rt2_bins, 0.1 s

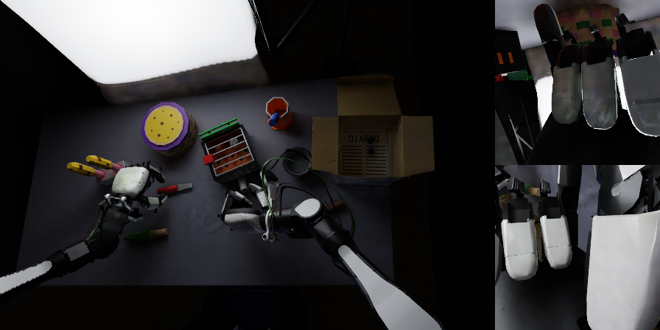R 421 -73 67, 39 17 -91, 40 -92 -1, 23, tips 40 96 67, 43 47 72, 22 73 5, 37 71 -9, 48 71 -25. L 442 181 39, 12 -75 -66, 99 15 1, 32, tips 44 -100 71, 44 -41 74, 22 -72 11, 34 -72 -3, 47 -70 -18. Camera 312 -245 867, 22 19 -96, 0 -98 -20

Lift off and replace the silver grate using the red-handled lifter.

0 128 128 128 128 128 128 174 128 128 128 128 128 128 128 128 128 128 128 128 128 128 128 128 128 123 128 128 128 173 128 128 128 128 128 128 128 128 128 128 128 128 128 128 128
